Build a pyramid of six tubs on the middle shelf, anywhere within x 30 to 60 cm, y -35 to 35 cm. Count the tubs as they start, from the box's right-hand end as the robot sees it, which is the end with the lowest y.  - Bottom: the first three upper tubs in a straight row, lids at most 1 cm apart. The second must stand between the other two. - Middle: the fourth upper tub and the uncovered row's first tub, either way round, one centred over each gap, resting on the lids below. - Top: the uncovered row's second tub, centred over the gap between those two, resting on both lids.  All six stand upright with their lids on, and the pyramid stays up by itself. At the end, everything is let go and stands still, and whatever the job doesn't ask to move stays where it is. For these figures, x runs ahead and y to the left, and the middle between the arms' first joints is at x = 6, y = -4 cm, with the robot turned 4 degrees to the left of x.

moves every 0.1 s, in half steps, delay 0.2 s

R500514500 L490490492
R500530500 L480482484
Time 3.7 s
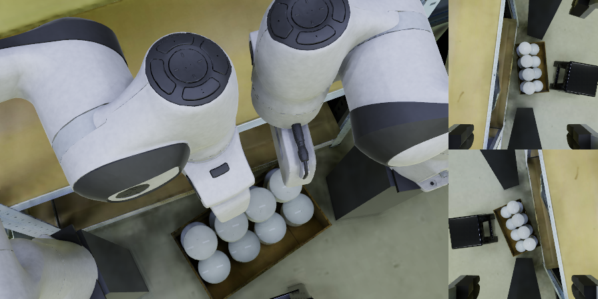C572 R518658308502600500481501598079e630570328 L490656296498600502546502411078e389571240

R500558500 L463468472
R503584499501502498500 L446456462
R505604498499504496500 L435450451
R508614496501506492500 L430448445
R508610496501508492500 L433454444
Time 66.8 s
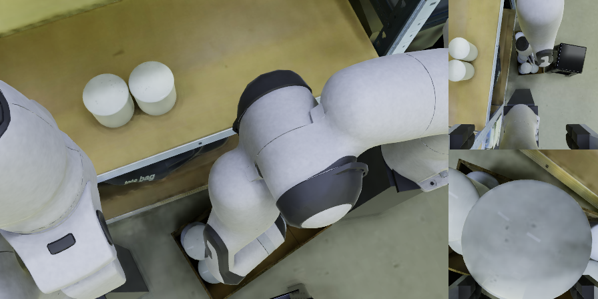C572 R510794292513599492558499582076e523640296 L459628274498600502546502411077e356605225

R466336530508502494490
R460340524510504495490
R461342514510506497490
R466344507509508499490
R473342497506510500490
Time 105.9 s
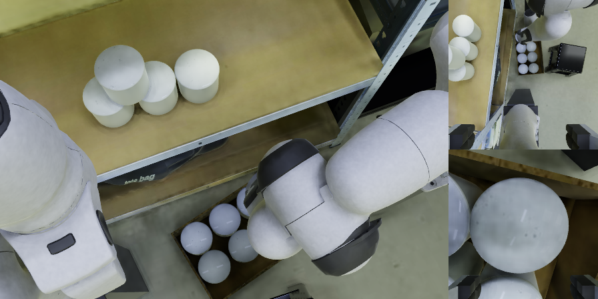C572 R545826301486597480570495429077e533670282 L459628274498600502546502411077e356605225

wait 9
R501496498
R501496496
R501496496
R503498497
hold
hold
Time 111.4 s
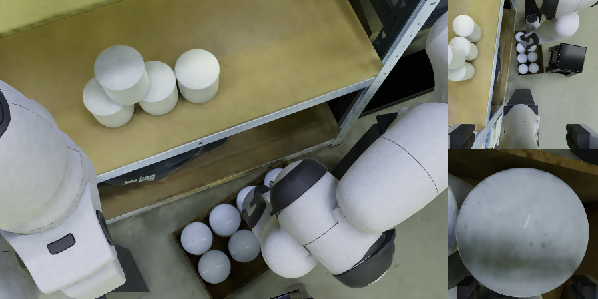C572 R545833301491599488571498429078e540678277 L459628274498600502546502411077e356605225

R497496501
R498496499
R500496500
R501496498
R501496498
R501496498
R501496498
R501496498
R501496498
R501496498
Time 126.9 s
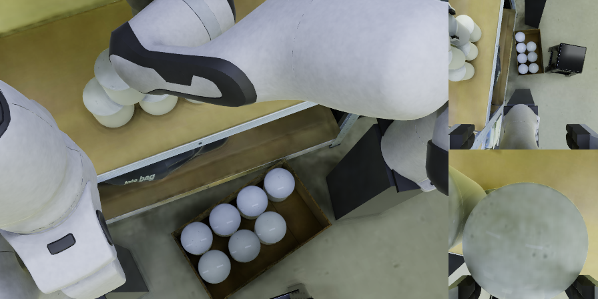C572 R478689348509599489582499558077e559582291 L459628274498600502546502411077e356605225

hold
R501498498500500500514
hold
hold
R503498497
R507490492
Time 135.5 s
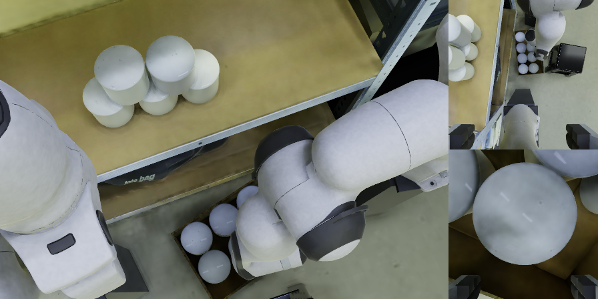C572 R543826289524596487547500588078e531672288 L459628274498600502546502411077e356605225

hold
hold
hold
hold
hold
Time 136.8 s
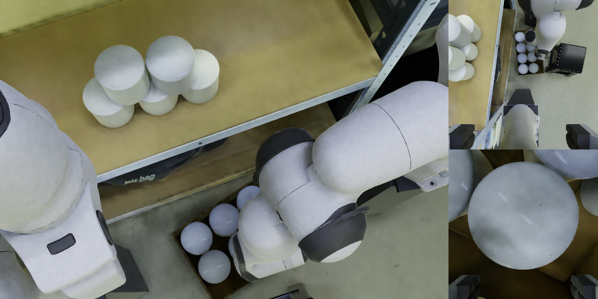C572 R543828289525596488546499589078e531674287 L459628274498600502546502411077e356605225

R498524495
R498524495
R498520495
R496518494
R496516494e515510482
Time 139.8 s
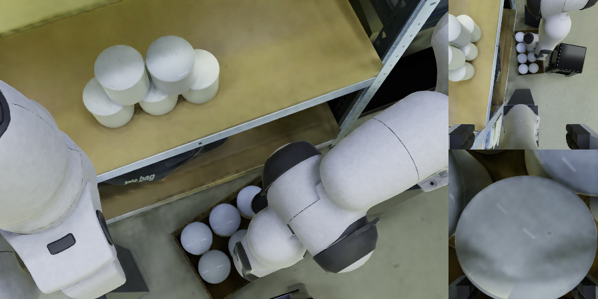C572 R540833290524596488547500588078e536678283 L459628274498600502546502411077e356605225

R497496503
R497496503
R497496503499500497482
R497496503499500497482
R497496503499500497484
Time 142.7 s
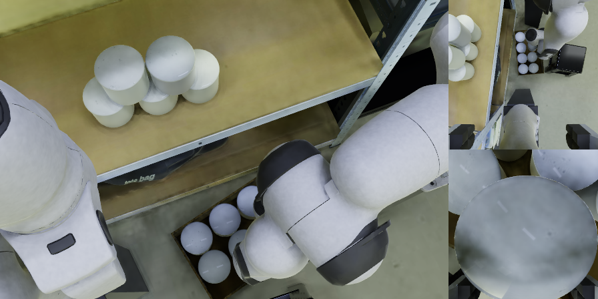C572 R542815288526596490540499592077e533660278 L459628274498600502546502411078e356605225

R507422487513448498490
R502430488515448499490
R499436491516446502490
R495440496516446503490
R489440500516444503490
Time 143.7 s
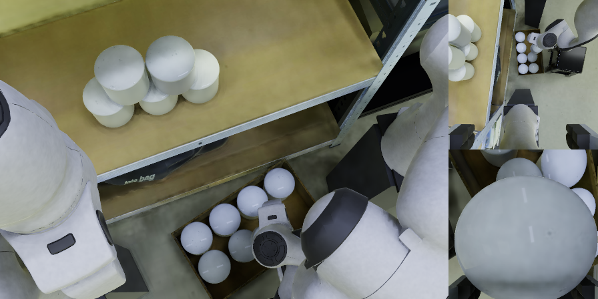C572 R537798283521596519478486596077e549644259 L459628274498600502546502411077e356605225

R469382546510448497490
R467362556508448494490
R468348567507456492490
R471340570505462491490
R473336571502468488490e514350545
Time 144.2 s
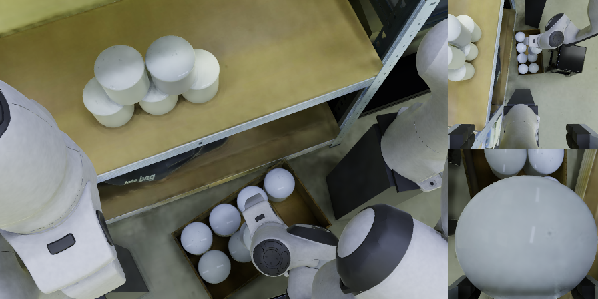C572 R528783289510594531450478584077e558633254 L459628274498600502546502411078e356605225

R477338570500472487490e515348554
R478338569498476487490
R480340567496478488490
R480344561494478487490
R480348557493480489490
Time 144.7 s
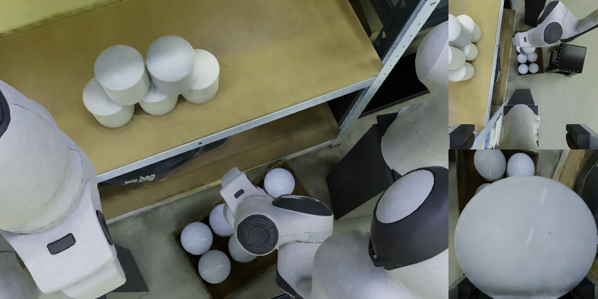C572 R517757301507593537436476573077e561613259 L459628274498600502546502411078e356605225

R477352551491480488490
R476354549489480488490
R474358544488480487490e547382595
R473364541485480488490e544388603
R470368538481480487490
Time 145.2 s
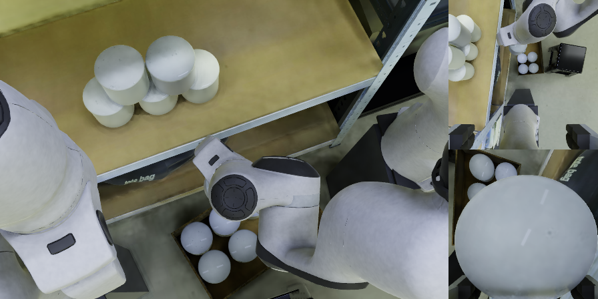C572 R505730312505593537428478566076e569594268 L459628274498600502546502411078e356605225

R466372535479480486490
R463376533479480486490
R454378528479480488490
R448380528479480488490
R444382531479480486490
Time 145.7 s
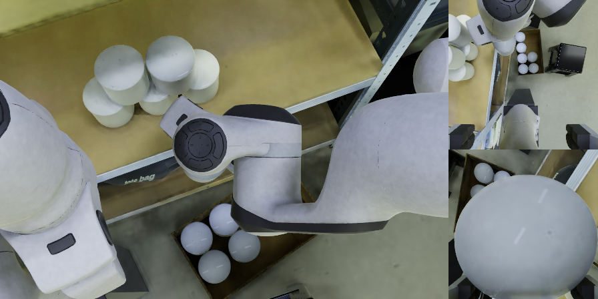C572 R494703320506594532421484560076e576579282 L459628274498600502546502411078e356605225

R442384537481482487490e504456601
R440384542481482487490e497464599
R441386551483486488490
R443390558483488488490
R445396578488494487490
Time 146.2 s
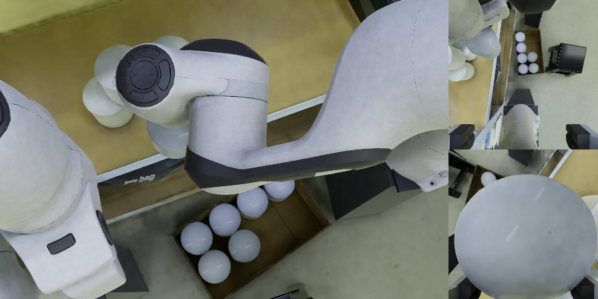C572 R481679327508596526416492554076e579572295 L459628274498600502546502411078e356605225

R449402595491498488490
R459426602495502490490
R469450599499504491490
R477470587501504492490
R489486560501500492490e467508514
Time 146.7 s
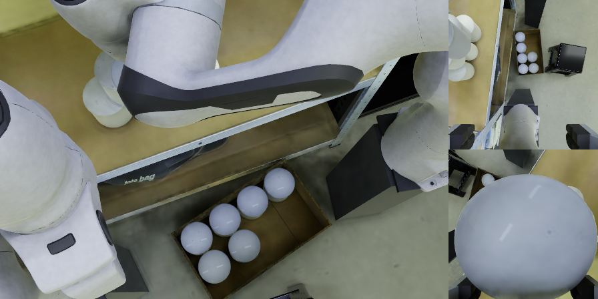C572 R471660342512597522417497556076e575570303 L459628274498600502546502411078e356605225

R492504552501500492490e466512505
R492516546503498492490
R494522547503498492490
R495522545503496492490
R495520537500496494490
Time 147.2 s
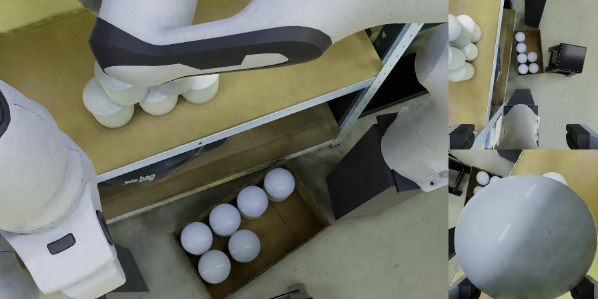C572 R468656352514597522420498560076e570571305 L459628274498600502546502411078e356605225

R494522528499496496490
R495526520497496497490
R494530517497496497490
R495532515494494498490
R494532517496494499490
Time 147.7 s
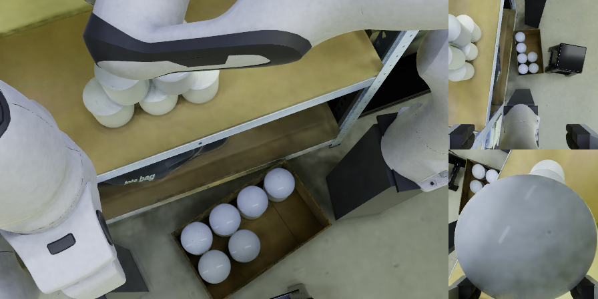C572 R467658357517596524421498561076e566573304 L459628274498600502546502411078e356605225

R494528517496494501490
R493524514496494501490
R493520514496494501490
R493518513495494502490
R493516513495494502490
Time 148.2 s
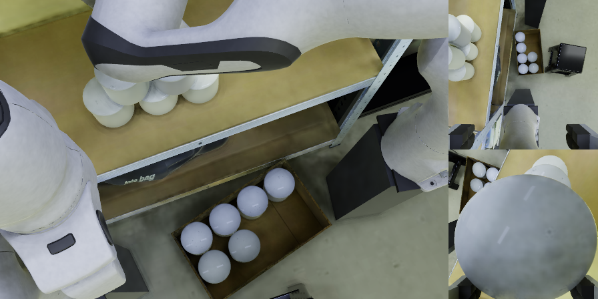C572 R468661358518595524421500561076e564574303 L459628274498600502546502411078e356605225

R492516512495494502490
R494514511
R497510508
R499506504
hold
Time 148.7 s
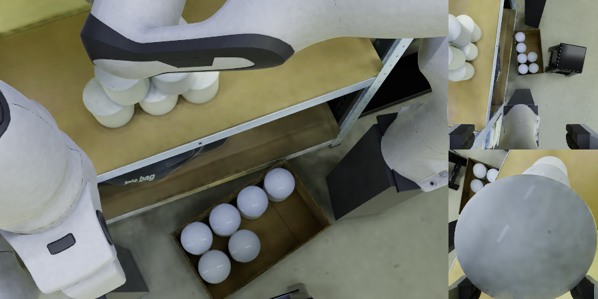C572 R467662359517596523420500560076e563575304 L459628274498600502546502411078e356605225

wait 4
R503504499
R503510499
R504514499
R504520499
R506522502
R504522501
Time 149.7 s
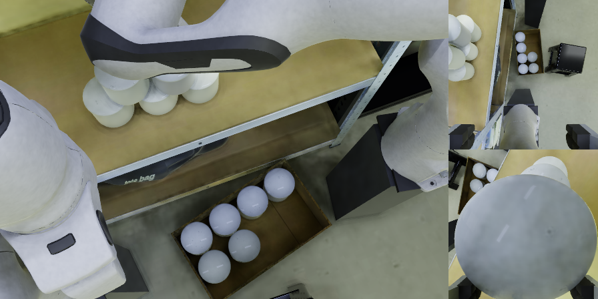C572 R466663359517596523419500559076e562575303 L459628274498600502546502411078e356605225

R504518501
R504514501
R504510501
R504508501
R504506501500500500514
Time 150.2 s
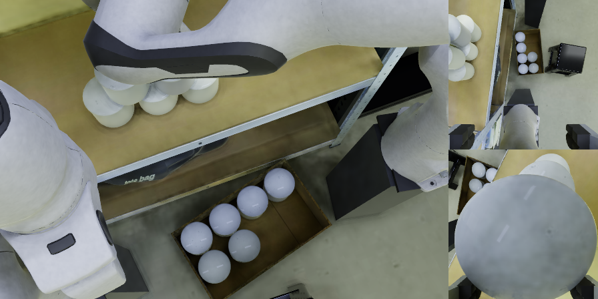C572 R467666359517596523419500559076e562576303 L459628274498600502546502411078e356605225

R504506501
R504506501
R502504501
hold
hold
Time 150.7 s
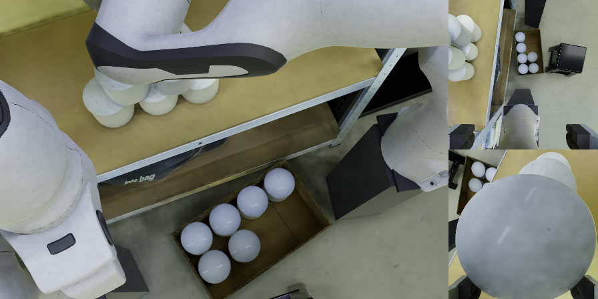C572 R467667359517596523419500559076e562576303 L459628274498600502546502411078e356605225

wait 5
R506494508
R510490514
R527480520
R541472521
R554472509
R558478493
R554486479
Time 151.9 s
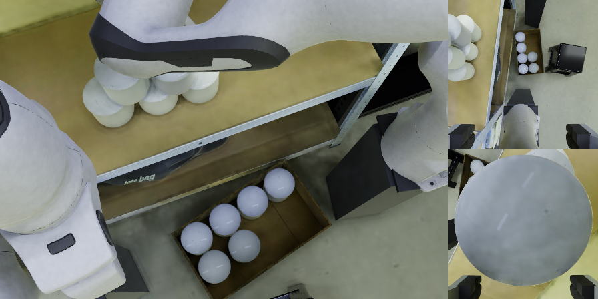C572 R469665363517596524420499560076e563575303 L459628274498600502546502411078e356605225

R547494476
R536498481e549472547
R531500485e540478542
R527500489
R527500489
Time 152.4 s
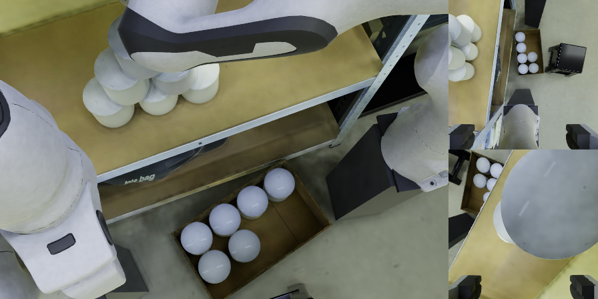C572 R476662361517596523419500558076e572570306 L459628274498600502546502411078e356605225

R527500490
R527502490
R522502493
R517504495
R511504498
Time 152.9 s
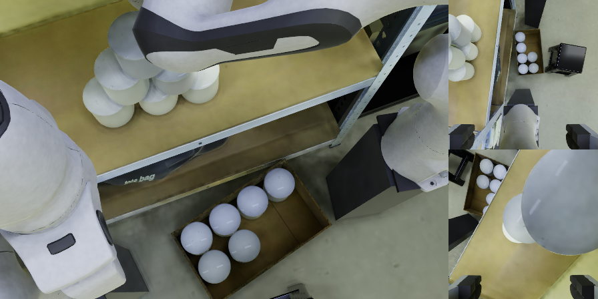C572 R480661359516596522419500558076e576569307 L459628274498600502546502411078e356605225

R509502499
R508502501
R506502500
R506502500
R504502499
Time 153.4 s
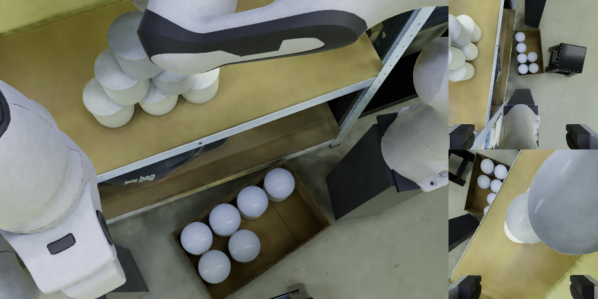C572 R481662359516596522419500558076e577568307 L459628274498600502546502411078e356605225

hold
hold
hold
hold
hold
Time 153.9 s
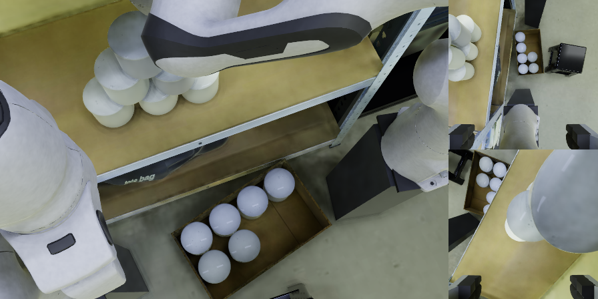C572 R482662358517596523420500559076e578568307 L459628274498600502546502411078e356605225

hold
hold
hold
hold
hold
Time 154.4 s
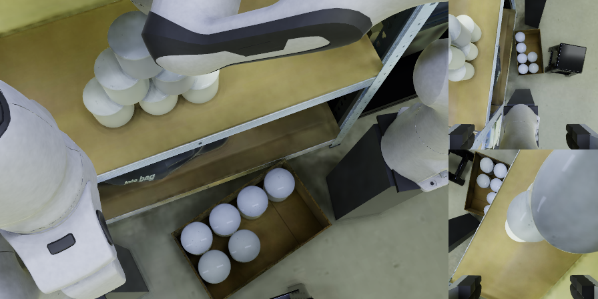C572 R482662358517596522419500559076e578568308 L459628274498600502546502411078e356605225

hold
hold
hold
hold
hold
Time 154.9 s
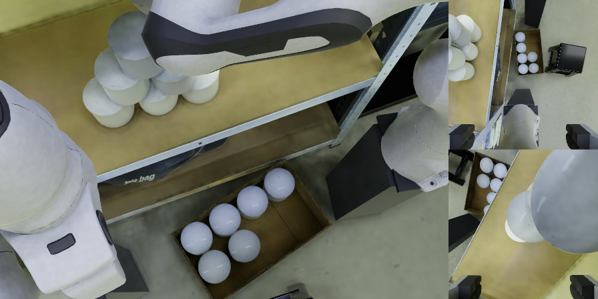C572 R482662358517596523419500559076e578568308 L459628274498600502546502411078e356605225

hold
hold
hold
hold
hold
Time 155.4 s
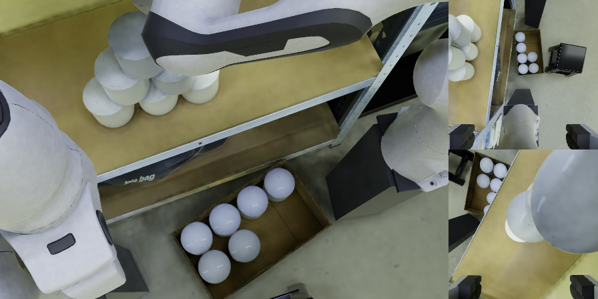C572 R482662358517596523419500559076e578568308 L459628274498600502546502411078e356605225

done
